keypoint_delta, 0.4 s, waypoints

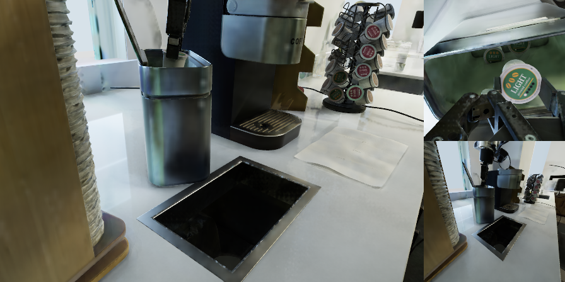R -68 68 552, -16 99 5, 1 5 -100, 49. Camera 297, 2 42 91, 100 -4 0

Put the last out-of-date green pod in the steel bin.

R483577514512505483511500501
